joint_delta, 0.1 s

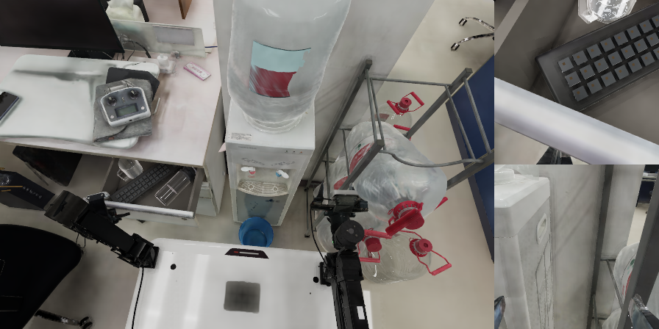R joints 5 1 1 0 4 -1, 244 -291 162, 100 1 -6, 1 -100 3, 88. L joints 71 104 16 27 33 45, 160 506 -65, 60 19 -77, 31 -95 0, 0. Camera -124 -29 965, 46 3 -89, 9 -100 1

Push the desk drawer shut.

L420572496678538400500
